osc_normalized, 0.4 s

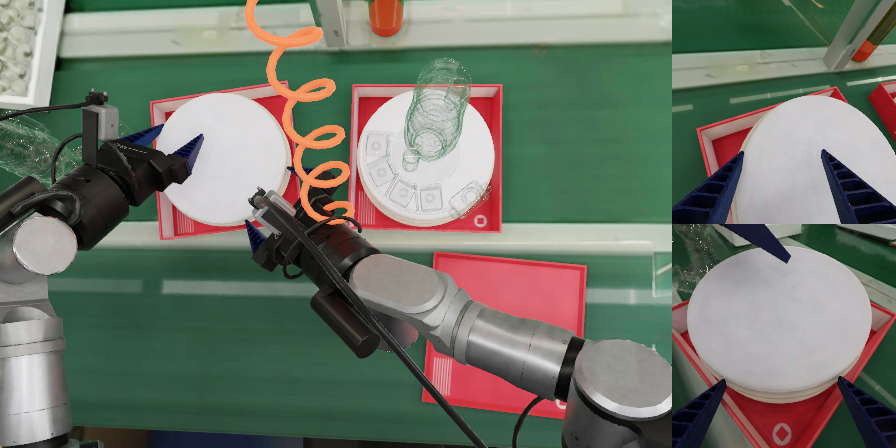R 441 192 60, 55 68 -49, 79 -61 5, 103. L 529 325 107, 73 -36 -58, -28 -93 23, 73. Camera 306 7 852, 12 10 -99, 2 -99 -10

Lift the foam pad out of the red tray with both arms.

[0.004, 0.008, 0.229, -0.062, 0.101, 0.002, -1.00, 0.024, 0.014, 0.161, -0.058, 0.122, 0.001, -0.38]
